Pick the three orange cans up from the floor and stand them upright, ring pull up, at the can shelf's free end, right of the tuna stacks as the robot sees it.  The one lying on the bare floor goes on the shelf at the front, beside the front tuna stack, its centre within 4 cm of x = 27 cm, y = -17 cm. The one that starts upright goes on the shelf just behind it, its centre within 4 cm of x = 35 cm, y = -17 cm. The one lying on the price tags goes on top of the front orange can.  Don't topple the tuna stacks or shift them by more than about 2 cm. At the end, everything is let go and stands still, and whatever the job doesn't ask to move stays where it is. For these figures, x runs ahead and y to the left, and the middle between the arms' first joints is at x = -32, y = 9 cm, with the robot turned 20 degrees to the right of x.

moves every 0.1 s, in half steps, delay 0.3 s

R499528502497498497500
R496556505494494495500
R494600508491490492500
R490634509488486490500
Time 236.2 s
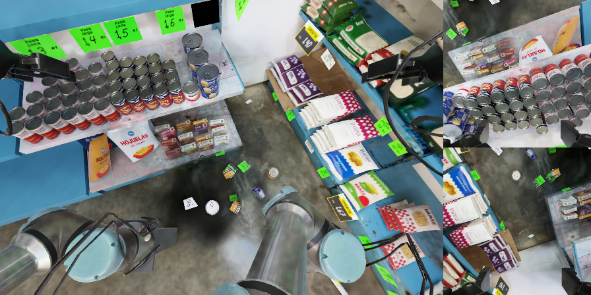C568 R591585330499588547400497504087 L408583330500588548400499500088

R487668513485482487500
R486690514483480483500
R483706514481478482500
R483714514480476483500
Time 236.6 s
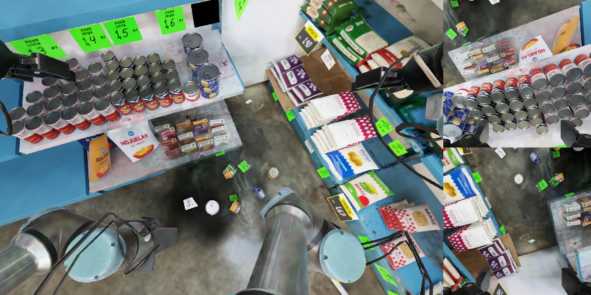C568 R591597331500590543400500499087 L408583330500588548400499500088

R483718512480476483500
R483718512479474485500
R483720512479476485500
R481720513479476485500
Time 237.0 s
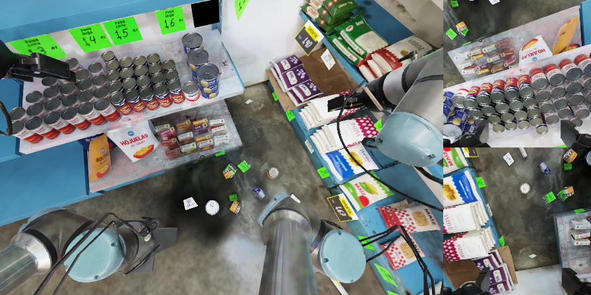C568 R589622333503593536401507490087 L408583330500588548400499500088

R479720516479476485500
R476718519479476485500
R475718521479476485500
R473718519479478488500
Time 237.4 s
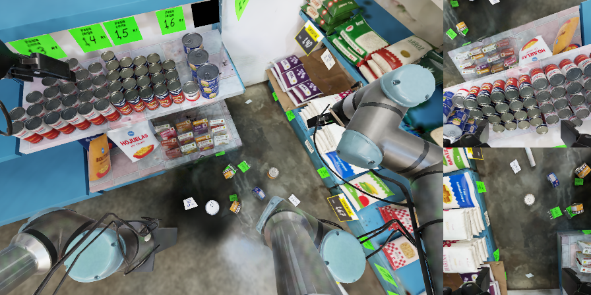C568 R587649335505596528403512479087 L408583330500588548400499500088

R475718518479478488500
R476718516481478489500
R477720515482478490500
R480720515481478492500
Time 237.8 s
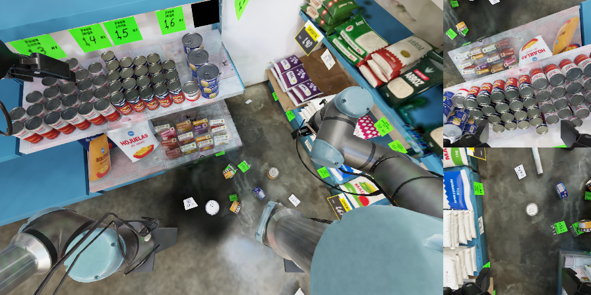C568 R584675338509598520406515469087 L408583330500588548400499500088

R481722513484476494500
R484720513485476496500
R488722508488476498500
R489722504489476501500
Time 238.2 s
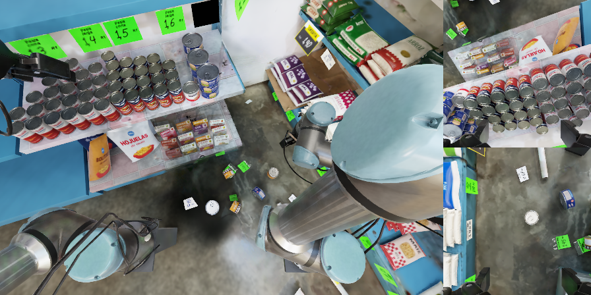C568 R582701340511599513410515459087 L408583330500588548400499500088

R493722499493476505500
R497722495496478507500
R504722485504478514500
R512720476509478518500
